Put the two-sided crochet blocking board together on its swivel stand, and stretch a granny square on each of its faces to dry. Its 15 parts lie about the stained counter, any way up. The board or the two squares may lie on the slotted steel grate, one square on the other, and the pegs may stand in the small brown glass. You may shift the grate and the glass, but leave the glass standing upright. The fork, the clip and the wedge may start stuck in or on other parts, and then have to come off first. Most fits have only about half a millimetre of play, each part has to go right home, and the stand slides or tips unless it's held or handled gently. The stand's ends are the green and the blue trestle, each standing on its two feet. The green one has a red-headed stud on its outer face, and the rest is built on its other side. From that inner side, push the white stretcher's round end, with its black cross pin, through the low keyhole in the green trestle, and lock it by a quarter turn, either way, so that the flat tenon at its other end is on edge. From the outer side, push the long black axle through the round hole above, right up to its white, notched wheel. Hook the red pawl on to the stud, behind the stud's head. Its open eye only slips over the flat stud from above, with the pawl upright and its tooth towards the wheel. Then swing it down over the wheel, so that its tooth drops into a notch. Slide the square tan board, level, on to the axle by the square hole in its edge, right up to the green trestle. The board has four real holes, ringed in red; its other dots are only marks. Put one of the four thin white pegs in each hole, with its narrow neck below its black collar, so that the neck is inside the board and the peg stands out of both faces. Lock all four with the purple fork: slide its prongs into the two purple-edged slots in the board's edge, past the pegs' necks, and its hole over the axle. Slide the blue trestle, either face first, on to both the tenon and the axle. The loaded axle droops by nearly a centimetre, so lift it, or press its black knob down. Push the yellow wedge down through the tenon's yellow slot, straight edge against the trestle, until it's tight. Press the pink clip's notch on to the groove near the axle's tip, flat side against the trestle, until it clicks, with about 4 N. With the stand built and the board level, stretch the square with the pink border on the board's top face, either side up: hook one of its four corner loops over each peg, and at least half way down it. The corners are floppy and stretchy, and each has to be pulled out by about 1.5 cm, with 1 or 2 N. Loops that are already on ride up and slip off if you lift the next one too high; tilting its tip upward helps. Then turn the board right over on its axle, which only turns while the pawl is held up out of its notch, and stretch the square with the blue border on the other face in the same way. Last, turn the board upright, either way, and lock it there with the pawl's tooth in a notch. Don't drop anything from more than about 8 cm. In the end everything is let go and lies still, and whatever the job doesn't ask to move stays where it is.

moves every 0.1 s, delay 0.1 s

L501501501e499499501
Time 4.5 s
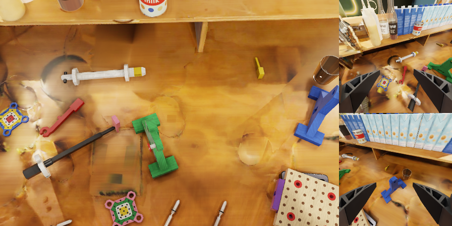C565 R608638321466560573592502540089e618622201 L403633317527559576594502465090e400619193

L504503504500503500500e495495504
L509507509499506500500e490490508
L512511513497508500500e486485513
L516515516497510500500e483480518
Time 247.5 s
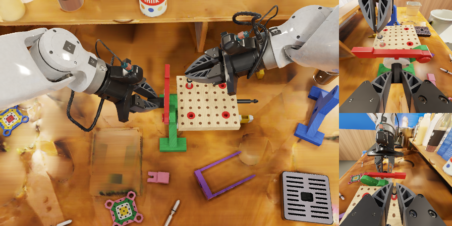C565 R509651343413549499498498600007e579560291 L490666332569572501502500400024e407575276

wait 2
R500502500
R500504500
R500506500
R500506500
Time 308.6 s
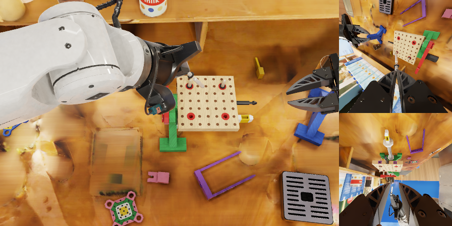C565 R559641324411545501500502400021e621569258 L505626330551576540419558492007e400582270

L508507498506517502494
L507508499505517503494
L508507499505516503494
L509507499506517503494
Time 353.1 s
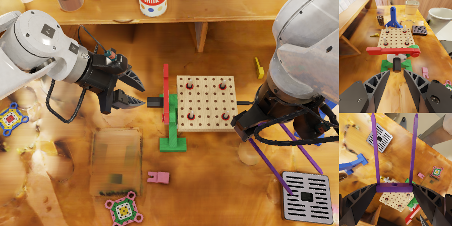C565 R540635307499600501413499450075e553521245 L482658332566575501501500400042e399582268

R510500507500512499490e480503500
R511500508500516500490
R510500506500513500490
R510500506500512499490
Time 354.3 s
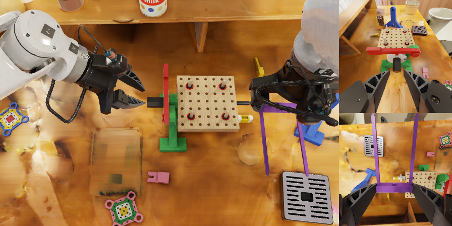C565 R551635316500600501400500506075e541524250 L482658332566575501501500400042e399582268

R508500506499512501490
R509500508499515501490
R509500507500512499490
R509500506500512499490e506500505
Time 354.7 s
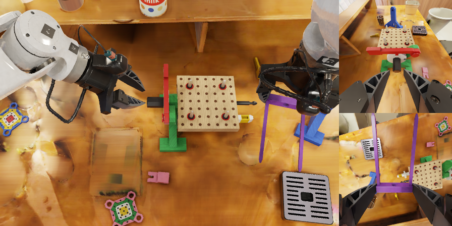C565 R555635319500600500403500525075e540526253 L482658332566575501501500400042e399582268

R511500507500515500490e510500507
R506500506500511501490
R508501507500512500490
R510501508500516500490e504503509
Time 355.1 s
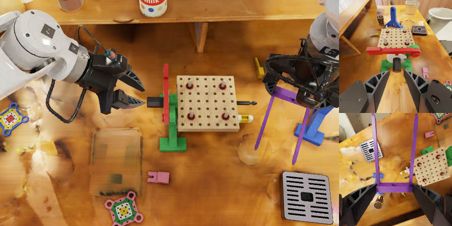C565 R558635321500600500409500542075e541526256 L482658332566575501501500400042e399582268

R509501506500512499490e514499506
R505504505500511501490
R505507506500514501490
R508506505500512500490e512501508
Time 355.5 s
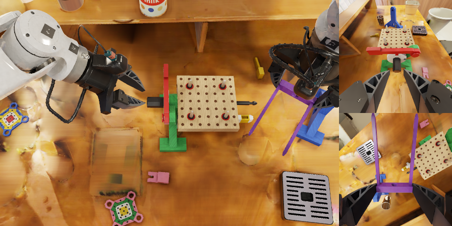C565 R562636324501600500419500559075e543527259 L482658332566575501501500400042e399582268

R507508505500510500490e521499508
R502510505500512502490
R503512504499512501490
R505512504500512500490e512504510
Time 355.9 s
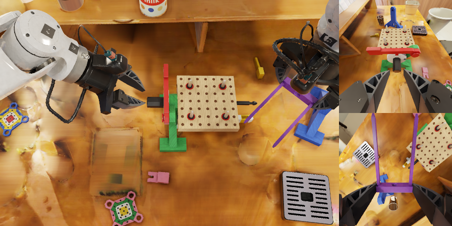C565 R565640326501600500431500572075e547529263 L482658332566575501501500400042e399582268

R505513504500511500490e514503510
R501514503499511502490
R502511502500509501490
R504510502500509500490
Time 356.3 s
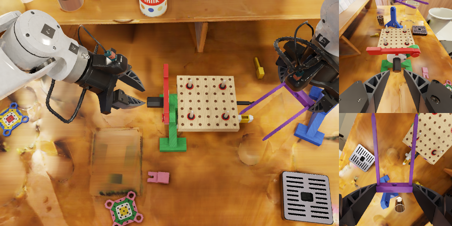C565 R567645328501600500443501582075e550531267 L482658332566575501501500400042e399582268

R504512503500510500490
R505514503499511500490
R504511502499509501490
R504511503500509501490
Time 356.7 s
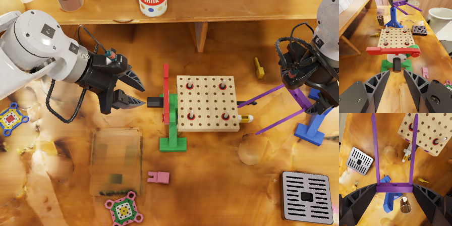C565 R569650329501600500455501589075e550533271 L482658332566575501501500400042e399582268

R504512503500510500490
R504512502500510500490
R503511503500509500490
R504510503500508501490
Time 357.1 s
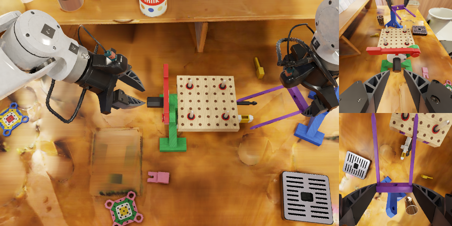C565 R570654330501600500468501595075e551536274 L482658332566575501501500400042e399582268

R503509502500507501490e508505507
R503508502500507500490
R500508502500506501490
R500507501500506501490
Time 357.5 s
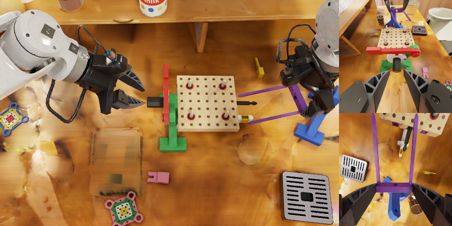C565 R572657331502600500477500597075e553537277 L482658332566575501501500400042e399582268

R501506501500505501490
R501505501500504500490
R501505501500504500490
R501504502500504500490
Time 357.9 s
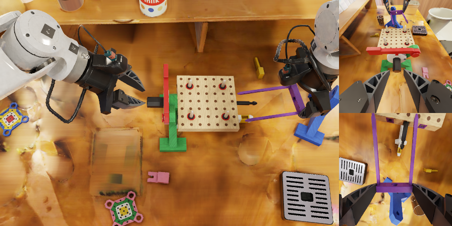C565 R573660332501600500485500599075e554539279 L482658332566575501501500400042e399582268

R501504502499504501490
R501504501499504501490
R501505501500504500490
R501505501500504500490
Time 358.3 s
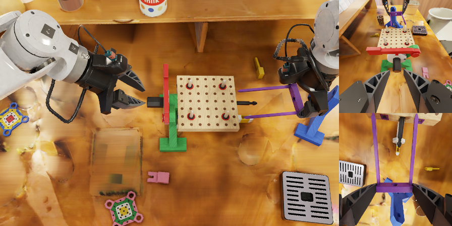C565 R573662333501600499490501599075e554540280 L482658332566575501501500400042e399582268

R501505501500503501490
R501504501500503501490
R501504501500504500490
R501504502500504500490
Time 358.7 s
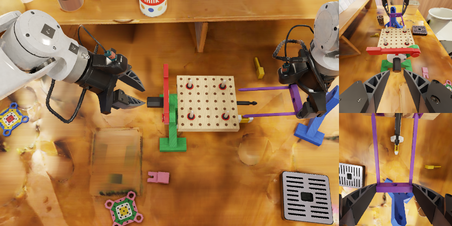C565 R574663333501600499495501600075e555542281 L482658332566575501501500400042e399582268

R501504501500504500490
R501503500
R500501500
hold
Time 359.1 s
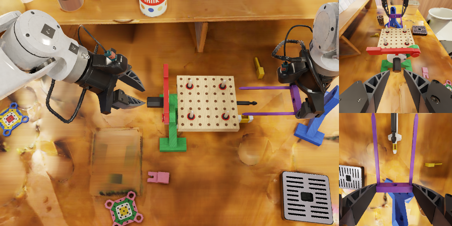C565 R575665333501600499498501600075e555542282 L482658332566575501501500400042e399582268

hold
L507506500
L512511500
L512512498
L510510498
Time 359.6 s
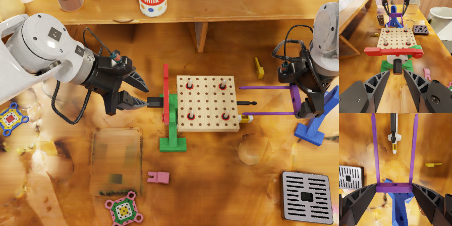C565 R575665333501600499499501600075e555542282 L484660333566575501502500400042e400583270

L508509499
L507507499
L504504499
L503504500
